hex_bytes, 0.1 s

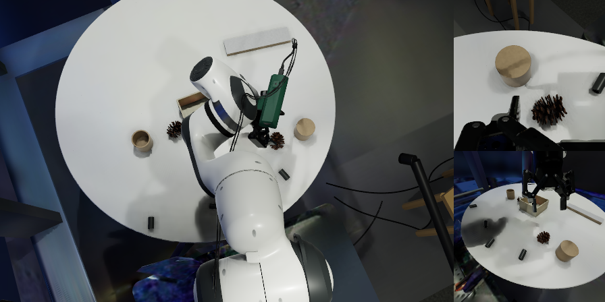R 147 1066 344, 59 79 -16, -28 2 -96, 88. Camera 1212, 0 97 25, 100 0 0

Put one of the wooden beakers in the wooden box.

7FE7D883F81F8157D1000
